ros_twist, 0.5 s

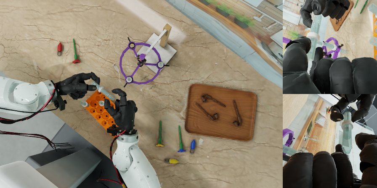R 372 28 222, -1 97 26, -100 -1 0, 28, tips -30 -115 187, -11 -156 200, -24 -119 109, -11 -114 98, 0 -120 88. L 373 92 219, 43 -87 26, 50 -1 -87, 12, tips -33 141 198, -28 154 190, -32 128 106, -16 126 95, -5 130 83. Camera 352 -123 1292, 9 6 -99, 61 -79 0

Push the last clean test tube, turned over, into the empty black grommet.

right_twist: {linear: {x: 0.012, y: -0.093, z: -0.017}, angular: {x: 0.13, y: 0.20, z: -0.08}}
right_gripper: {position: 0.030}
right_thumb: {thumb_x: 0.000, thumb_y: 0.000, thumb_z: 0.000}
right_index: {index_x: 0.000, index_y: 0.000, index_z: 0.000}
right_middle: {middle_x: 0.000, middle_y: 0.000, middle_z: 0.000}
right_ring: {ring_x: 0.000, ring_y: 0.000, ring_z: 0.000}
right_little: {little_x: 0.000, little_y: 0.000, little_z: 0.000}
left_twist: {linear: {x: 0.039, y: 0.048, z: 0.059}, angular: {x: 0.41, y: -0.20, z: -0.24}}
left_gripper: {position: 0.000}
left_thumb: {thumb_x: 0.000, thumb_y: 0.000, thumb_z: 0.000}
left_index: {index_x: 0.000, index_y: 0.000, index_z: 0.000}
left_middle: {middle_x: 0.000, middle_y: 0.000, middle_z: 0.000}
left_ring: {ring_x: 0.000, ring_y: 0.000, ring_z: 0.000}
left_little: {little_x: 0.000, little_y: 0.000, little_z: 0.000}
